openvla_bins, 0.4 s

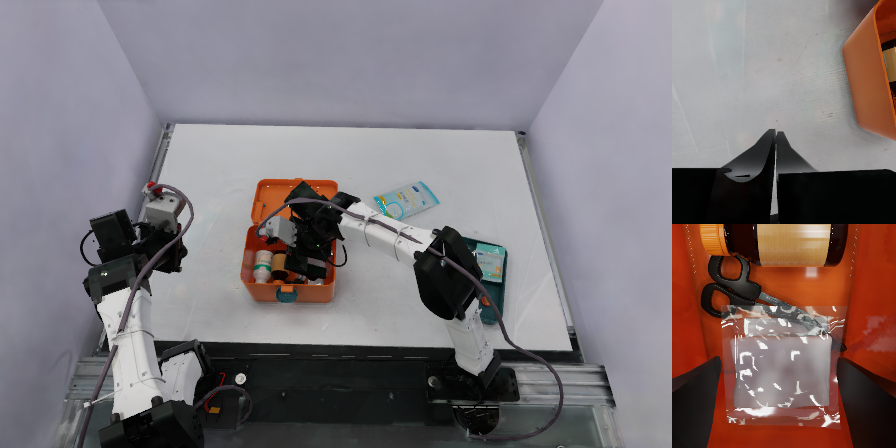R -61 88 996, -44 46 77, 3 -85 52, 81. L -331 54 877, 19 -30 94, 97 21 -13, 0. Camera 978, 0 -51 -86

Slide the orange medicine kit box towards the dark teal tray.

128 129 129 128 128 128 208 128 128 128 128 128 128 0
